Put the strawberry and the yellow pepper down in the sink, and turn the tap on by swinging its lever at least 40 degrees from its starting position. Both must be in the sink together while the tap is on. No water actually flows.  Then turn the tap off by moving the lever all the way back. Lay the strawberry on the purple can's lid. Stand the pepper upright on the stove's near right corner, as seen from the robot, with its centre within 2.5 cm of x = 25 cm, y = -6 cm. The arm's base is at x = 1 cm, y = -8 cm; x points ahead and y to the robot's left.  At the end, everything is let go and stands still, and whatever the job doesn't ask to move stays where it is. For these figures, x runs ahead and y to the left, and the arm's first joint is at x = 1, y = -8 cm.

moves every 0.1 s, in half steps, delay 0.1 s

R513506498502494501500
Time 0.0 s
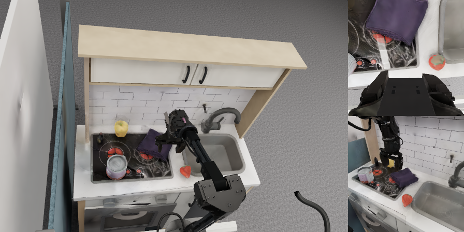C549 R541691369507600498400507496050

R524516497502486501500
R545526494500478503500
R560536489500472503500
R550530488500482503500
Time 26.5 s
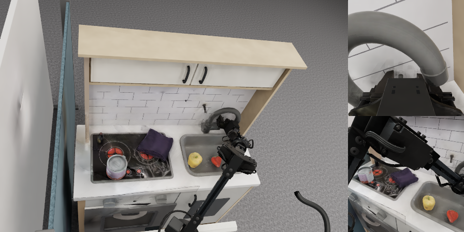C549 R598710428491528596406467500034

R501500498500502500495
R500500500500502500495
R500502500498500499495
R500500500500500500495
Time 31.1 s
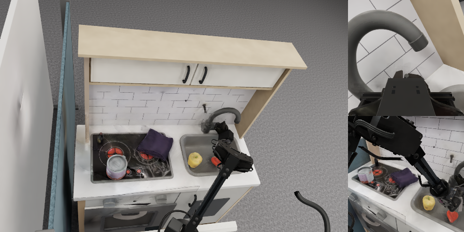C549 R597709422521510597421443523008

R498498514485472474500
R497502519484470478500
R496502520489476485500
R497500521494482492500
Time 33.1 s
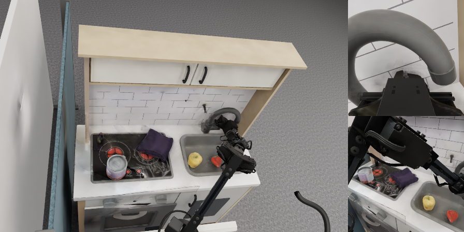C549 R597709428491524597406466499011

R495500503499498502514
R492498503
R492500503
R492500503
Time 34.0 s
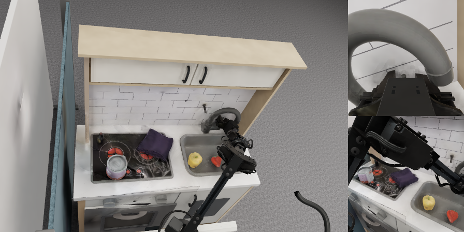C549 R597710428489527596406467499030

R513498445469498489520
R516506448468496488520
R516512451466496487511
R517512453468494485500
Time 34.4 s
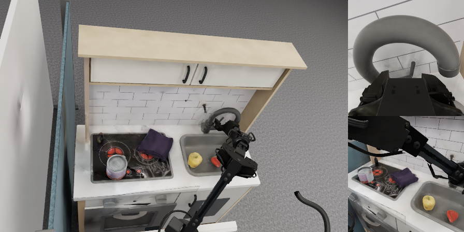C549 R595709419484550585403474497049

R515510455468494485500
R514512457469494487500
R513508458471492485500
R511508457469490487500
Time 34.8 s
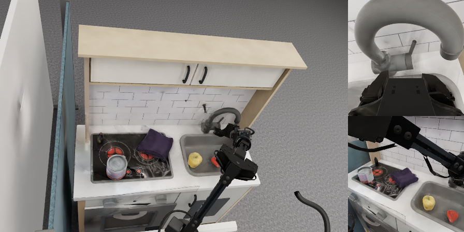C549 R596711410485570569401485494049

R510508458469488487500
R507508458468488488500
R504506461471488488500
R500506463471486488500
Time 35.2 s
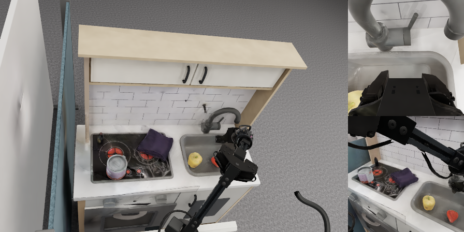C549 R598713401489586550401494488049

R502512464468486488500
R502518470468486488500
R504526474469490489500
R504526477471492491500
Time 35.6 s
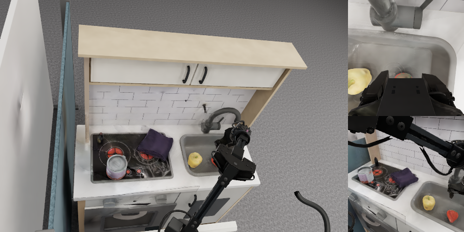C549 R599714396495595531403502477049

R503526479476494495500
R504522483481496497500
R504520483481496497500
R504518483483498496500
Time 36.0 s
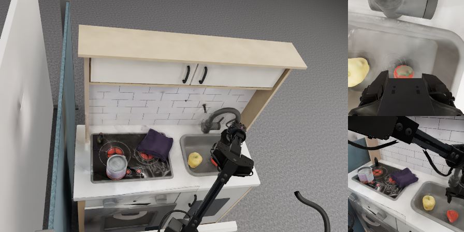C549 R599718393499599516404504471049

R503518481484498497500
R502512483487498499500
R503514484487500499500
R506514484486500498500
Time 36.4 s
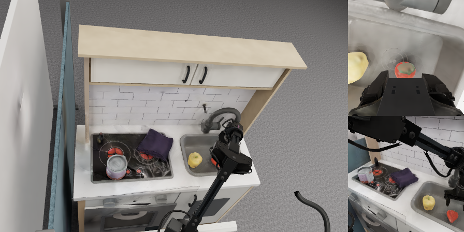C549 R599720392501600508406504467049

R505512486490500499500
R505506488
R505502488
R506502490
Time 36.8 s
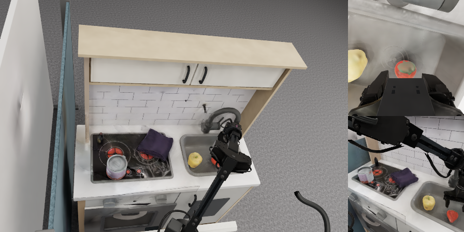C549 R599721391503600504406504465049

R506502490
R505504488
R505502491
R502502494
R501502496
R501502496
R503500497
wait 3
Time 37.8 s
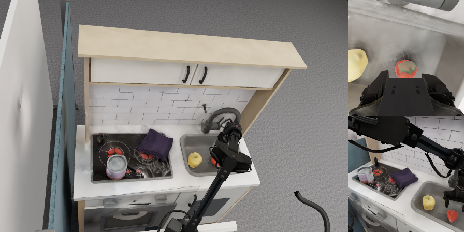C549 R599721391502600504406503466049

R503514500
R503528500
R502546501
R503558500
R500550497
R500538497
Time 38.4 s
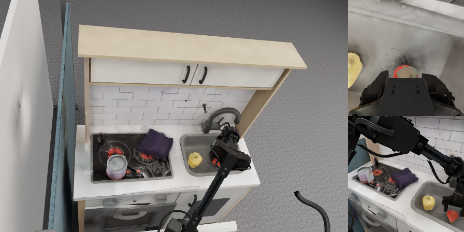C549 R599729391502600502406502466049

R500518500500500500460
R502508501500500500460
R502504501503500500462
R499504502503500500464
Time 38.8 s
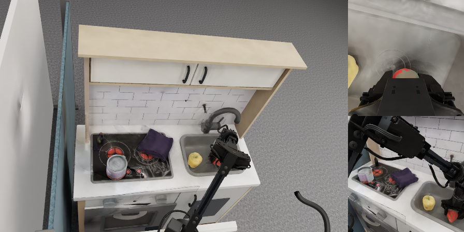C549 R599732390501600501406502466037

R500504503501500498464
R502504501501500498464
R502486501
R502468501
R502454501
R500450500
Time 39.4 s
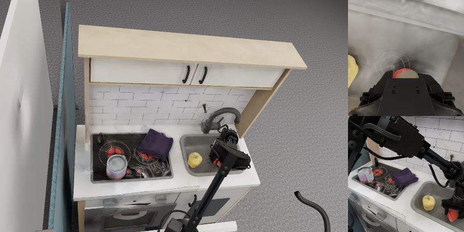C549 R599731391502600502406502466037

R500466500
R499484502
R498492499
R500492500
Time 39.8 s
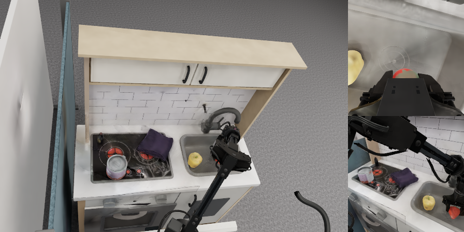C549 R599726390502600502406503466037

R500494500
R500494500
R499494502
R500494503
R502496501
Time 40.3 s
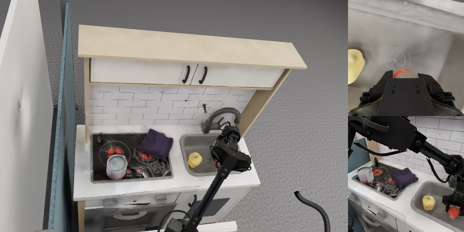C549 R599726390502600501406502466037

hold
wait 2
R499484502
R497470500
R489436498503498500490
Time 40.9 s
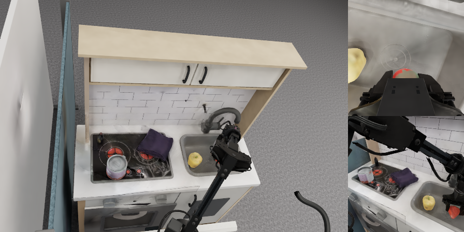C549 R599724390501600501406502466037

R476414495
R457406489503494500490
R438408486501488498490
R425416482500484500490
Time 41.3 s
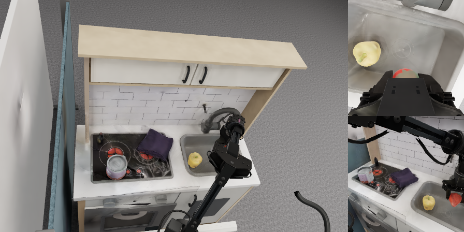C549 R594706389502600503407503465037

R418428476499484502490
R420458476499488502490
R424482474500490500490
R427492474497488500490
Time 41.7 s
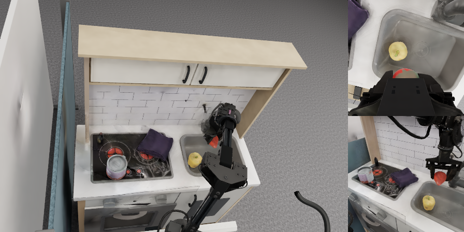C549 R580693385502600504410503457037

R426498475497488500490
R426502475499490502490
R426506473499490502490
R449506482500492500490
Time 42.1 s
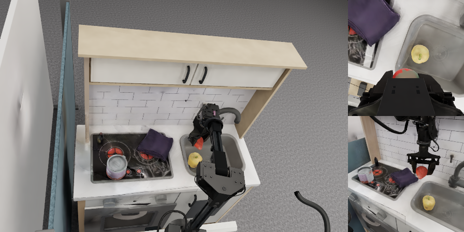C549 R565692380501600502412502452037

R449506482500492500490
R436504479500492500490
R426506475500488500490
R449506485500490500490
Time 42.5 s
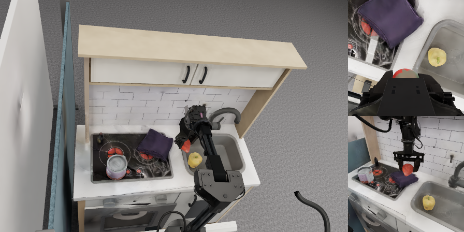C549 R554692376501600501414501449037

R452506485500492500490
R438506480500492500490
R426506475500488500490
R449506482502490501490
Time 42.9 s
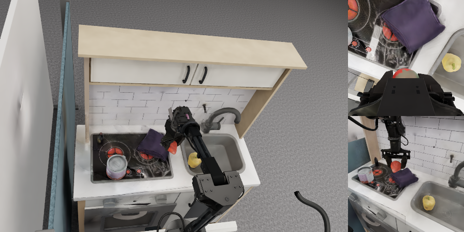C549 R543692373501600500416501445037

R452506485500492500490
R438506480500494500490
R423506476502488501490
R448506484502490501490
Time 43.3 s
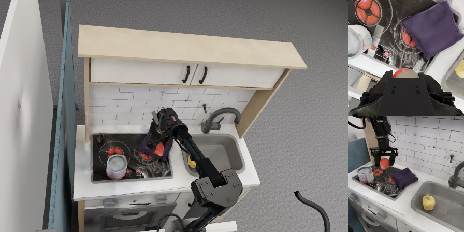C549 R534691370502600501418502443037

R449506485500492500490
R436508482499492502490
R423508478500488503490
R447506485500492503490
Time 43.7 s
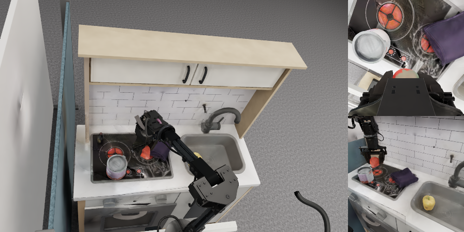C549 R522692366502600500421502438037

R455510488502492501490
R454516489
R454516489500494503490
R461514490500494503490
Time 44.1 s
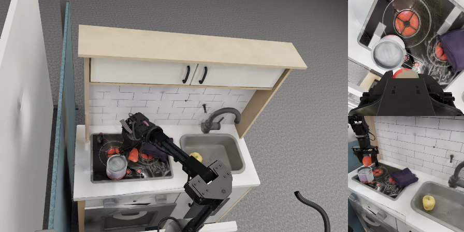C549 R514693363503600501424503435037

R467512495
R473508495500496503490
R478510494
R480512496
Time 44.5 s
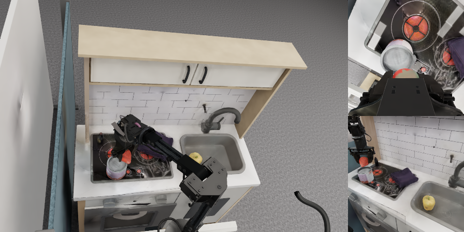C549 R510695362503600501425503434037

R480514496500498503490
R481514494
R480512496500496503490
R484510497
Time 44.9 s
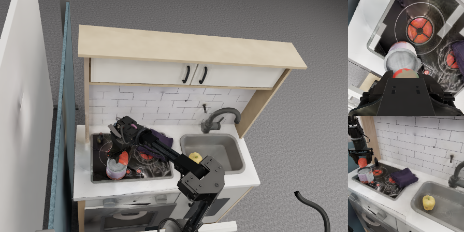C549 R507696362504600501426503433037

R489506498
R490504499
R490506499
R490504499
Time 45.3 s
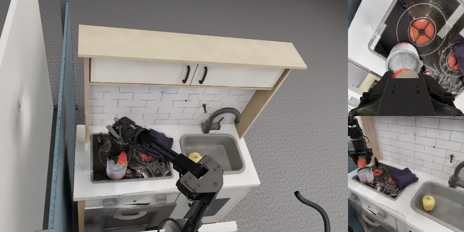C549 R506697361504600501426503432037

R494502498
R496502499
hold
hold
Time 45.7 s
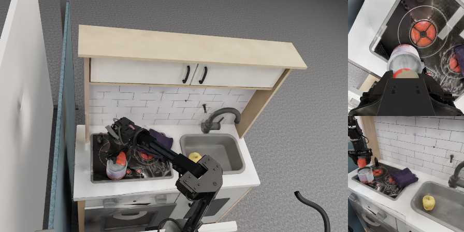C549 R506697361503600501427503432037

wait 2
R498512499
R498520496
R500522494
R501522493
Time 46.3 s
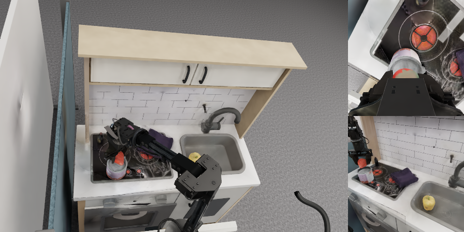C549 R504699362501600503427502432037

R505522494
R505520494
R505520494
R507522492
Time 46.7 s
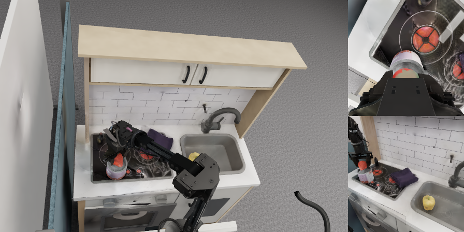C549 R504701362500600503427502432037

R507516492498500496514
R505508494498500496510
R504504495498502499508
R504504495
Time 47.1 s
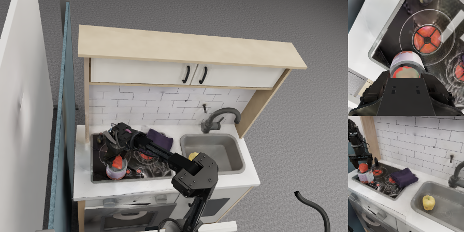C549 R504703362501600503427502432046

R505506497
R507504495
R504504495
R504502498
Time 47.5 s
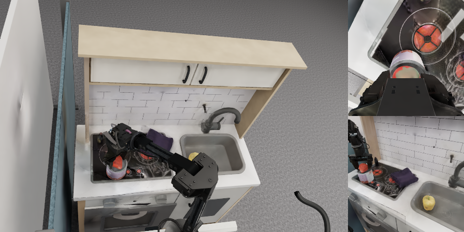C549 R504704361501600502427502432046

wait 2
R500488500
R500474500
R512454505500502500500
R520436507500506500500
R542448518502514501500
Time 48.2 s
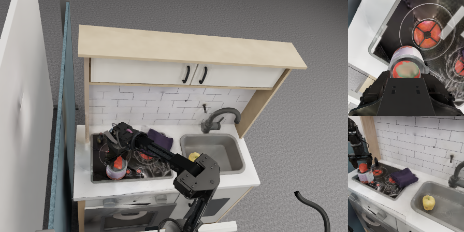C549 R505700360502600501427502432046

R564470527503520500500
R566484525501518498500
R568492519498518499480
R574496522497520497480
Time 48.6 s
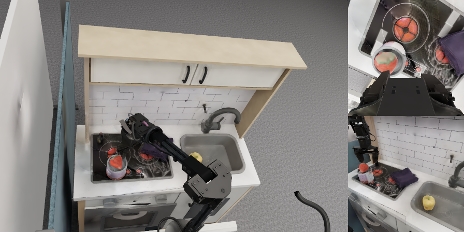C549 R513694365500600503419502441046

R580498524497522497489
R553498515500514497500
R553498512500512497500
R566498518498516499500
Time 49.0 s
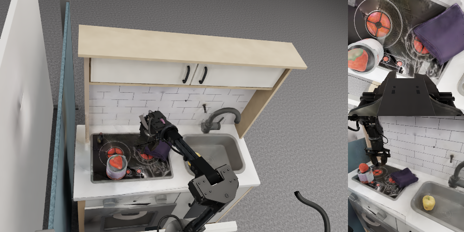C549 R525694369500600503412501452027

R578500523498522499500
R555500516500514497500
R552498513498512499500
R566498518498516499500
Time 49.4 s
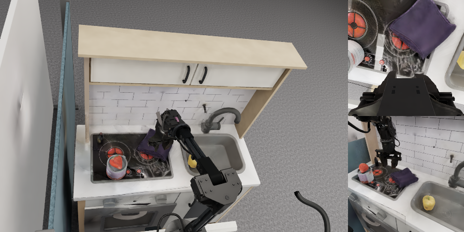C549 R536694372501600502407501462027

R578498523500522497500
R555498516500516497500
R552500516500514500500
R565502522500516500500
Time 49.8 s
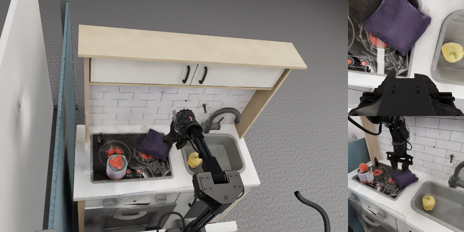C549 R547695374501600502404501473027

R576506526500522497500
R570522524500524497500
R563536523500522500500
R560540523501520498500
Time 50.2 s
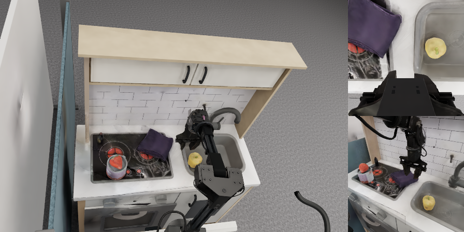C549 R559698378502600500401502488027

R551540518500518497500
R539538516501514498500
R534532513501512498500
R529526509500510500500
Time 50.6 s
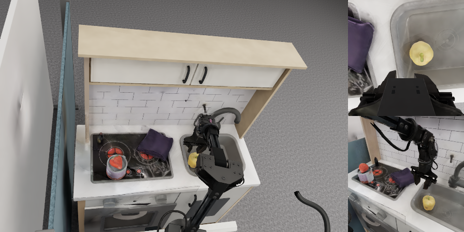C549 R567707381502600500400502498027

R525520508500510500500
R519514509501508498500
R516510509501506498500
R513508509503504500500
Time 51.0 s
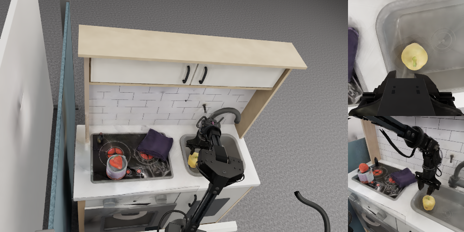C549 R570711381502600499400502503027

R515508507501506498500
R516508506500506500500
R516510509502506501500
R513506509
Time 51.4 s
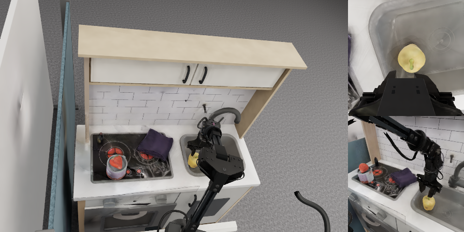C549 R572713382502600498400502507027

R509500508
R506496508
R506496508
R505496507
R505496507
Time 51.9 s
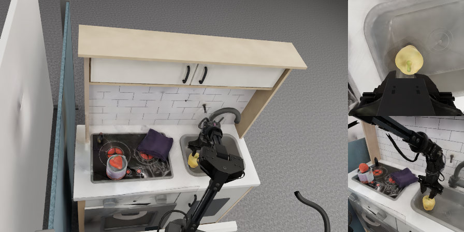C549 R573714382502600498400502508027

R505498504
hold
hold
hold
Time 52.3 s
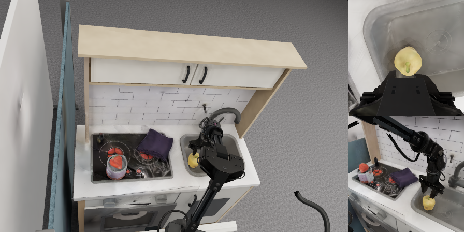C549 R573714383502600499400502509027

hold
R500518500
R502538501
R500546497
R500542494
R498528490496500499474
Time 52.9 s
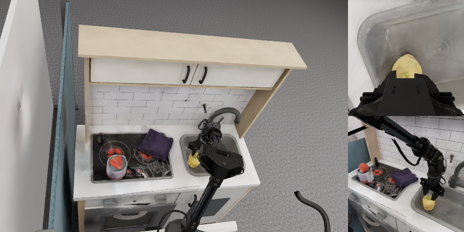C549 R574719385503600502400503509027

R498512490496500499474
R498504493497498500488
R499504492
R499502492
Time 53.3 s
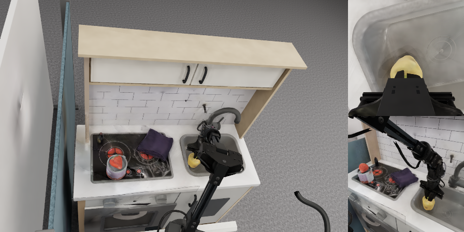C549 R574722385503600501400503509004

R498504493
R500504494
R500486494
R500468494
R500456497
R500450500
R500466503
R500482506
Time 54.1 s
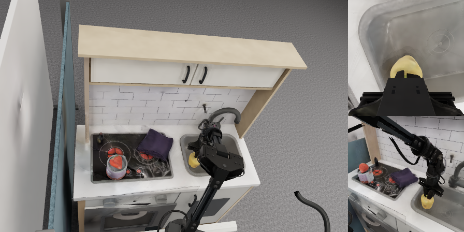C549 R573717383502600499400502509004

R500488506
R500490506
R502492504
R502490504
R500492503
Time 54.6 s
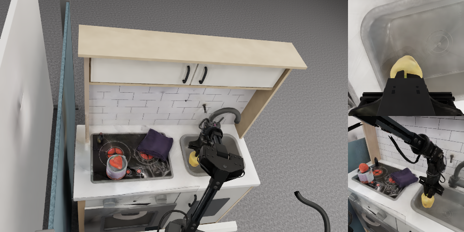C549 R573716383502600499400502509004

R500494503
hold
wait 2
R497484500
R496472499
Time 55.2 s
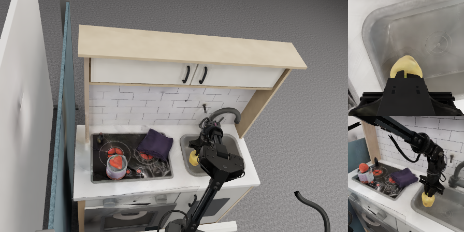C549 R573714383502600499400502509004

R494440498
R490416496
R474418490
R458432482
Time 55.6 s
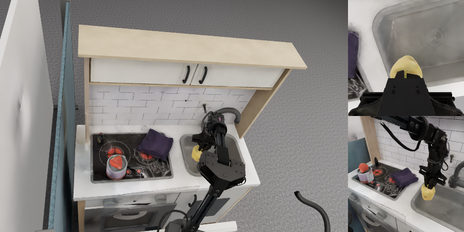C549 R573704382501600498400501510004

R443464471
R435488465
R438500462
R438504462
